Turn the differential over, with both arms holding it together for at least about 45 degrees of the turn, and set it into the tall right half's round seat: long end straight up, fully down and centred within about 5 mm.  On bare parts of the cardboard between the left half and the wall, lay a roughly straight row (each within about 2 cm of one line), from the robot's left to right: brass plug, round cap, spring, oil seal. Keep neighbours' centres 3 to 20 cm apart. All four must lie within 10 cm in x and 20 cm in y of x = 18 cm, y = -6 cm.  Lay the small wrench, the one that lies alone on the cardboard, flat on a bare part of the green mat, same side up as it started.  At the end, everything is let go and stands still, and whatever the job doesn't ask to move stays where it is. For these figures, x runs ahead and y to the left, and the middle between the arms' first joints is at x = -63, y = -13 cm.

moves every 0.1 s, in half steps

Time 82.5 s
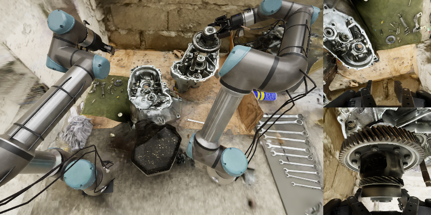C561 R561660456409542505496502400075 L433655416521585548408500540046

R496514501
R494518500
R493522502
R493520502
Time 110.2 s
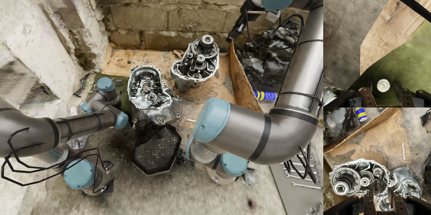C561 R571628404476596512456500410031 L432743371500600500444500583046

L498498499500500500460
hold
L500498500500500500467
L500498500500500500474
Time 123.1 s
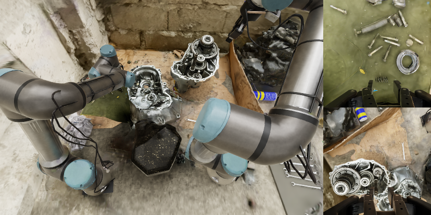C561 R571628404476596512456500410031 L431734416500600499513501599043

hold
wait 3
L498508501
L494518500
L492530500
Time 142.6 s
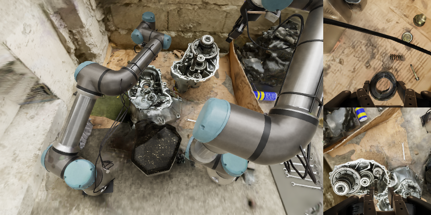C561 R571628404476596512456500410031 L480735483499600500444500583057

hold
hold
hold
hold
hold
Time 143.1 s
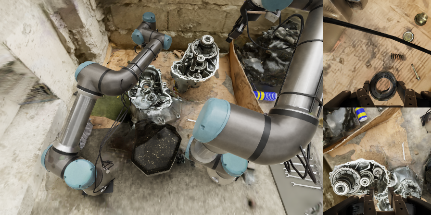C561 R571628404476596512456500410031 L480735483499600500444500583057

L498508499
L498518501
L499526502
L499532502
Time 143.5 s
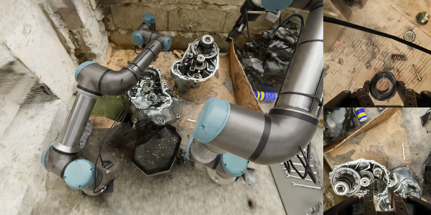C561 R571628404476596512456500410031 L480737483499600500444500583057

L499538502
L498544499
L498540499
L498532499
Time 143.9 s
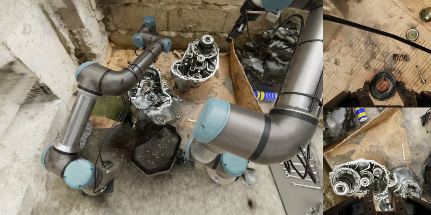C561 R571628404476596512456500410031 L480741483500600500444500583057

L498524499
L499516502
L499510502500500500517
L499506502500500500517
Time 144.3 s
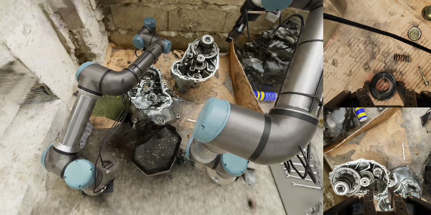C561 R571628404476596512456500410031 L480743483500600500444500583057

L499504502500500500517
L499504502500500500517
L498504499500500500516
hold
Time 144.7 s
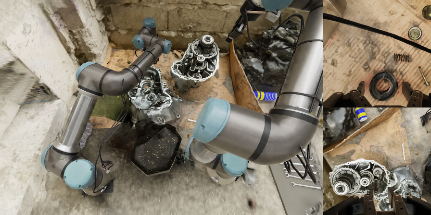C561 R571628404476596512456500410031 L480744483500600500444500583074

hold
hold
hold
hold
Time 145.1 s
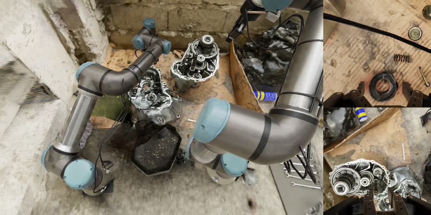C561 R571628404476596512456500410031 L480744483500600500444500583074

hold
L502496501
L501468502
L501442502
L501408502
L501384502
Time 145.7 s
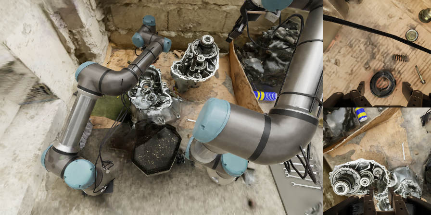C561 R571628404476596512456500410031 L480739483499600500444500583074

L497368497
L491360494501498498500
L474354481503494497514
L456350470506492493514
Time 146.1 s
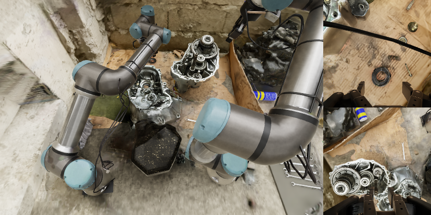C561 R571628404476596512456500410031 L479723482500600500443500582074

L437348455508486492514
L422350442511484490514
L412350434511482488500
L431388447508486492500
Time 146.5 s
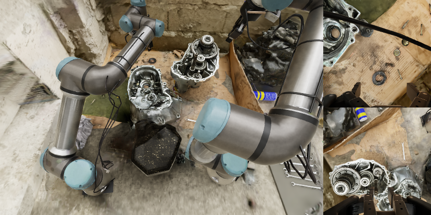C561 R571628404476596512456500410031 L470704476503600504438499579088

L428388444508486492500
L424386443510484492500
L415374437511482490500
L408364433513480489500
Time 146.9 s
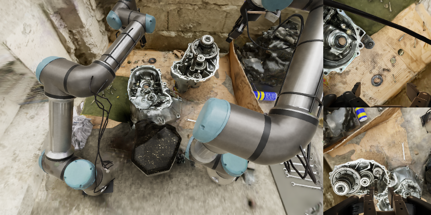C561 R571628404476596512456500410031 L462692471506600508434498575088

L405358430513480489500
L427392446511484490500
L426390443509486490500
L424386443509484490500
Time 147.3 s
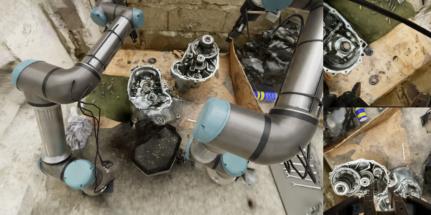C561 R571628404476596512456500410031 L451675462510599514428497570088

L415374437511484490500
L408364433511482488500
L405358430511480488500
L427392446508484492500
